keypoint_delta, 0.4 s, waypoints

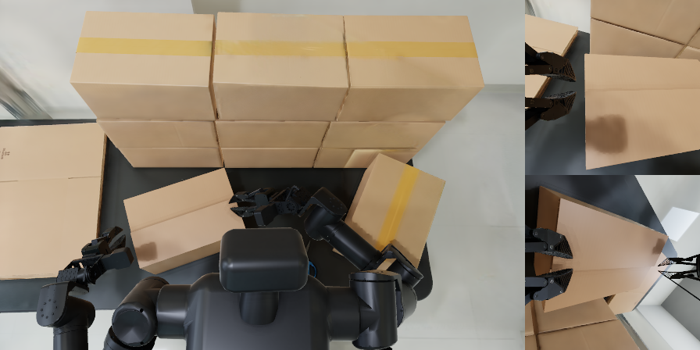R -77 1219 350, -81 58 10, -28 -53 80, 18. L -435 1220 252, 12 78 62, 27 57 -77, 18. Camera 1444, 2 94 35, 100 -2 0

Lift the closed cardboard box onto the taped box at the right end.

R534487546501502496499497503 L500500500501503497499497504
